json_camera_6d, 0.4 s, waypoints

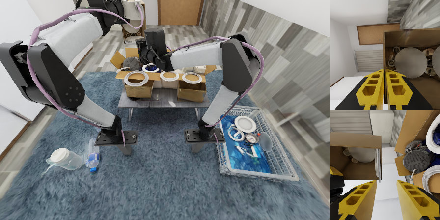R -134 -316 569, -57 -56 60, 6 70 71, 40. L -168 -463 483, 20 -77 60, -4 60 80, 3. Camera 799, 2 -61 -79
{"right": {"position": [-0.134, -0.316, 0.569], "rotation": [0.818, -0.442, 0.369, 0.056, 0.700, 0.712], "gripper": 0.040}, "left": {"position": [-0.168, -0.463, 0.483], "rotation": [0.978, 0.187, -0.088, -0.044, 0.605, 0.795], "gripper": 0.003}}

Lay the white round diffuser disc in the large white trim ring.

{"right": {"position": [-0.132, -0.329, 0.553], "rotation": [0.817, -0.434, 0.379, 0.031, 0.690, 0.723], "gripper": 0.040}, "left": {"position": [-0.166, -0.480, 0.471], "rotation": [0.978, 0.191, -0.079, -0.048, 0.581, 0.812], "gripper": 0.000}}
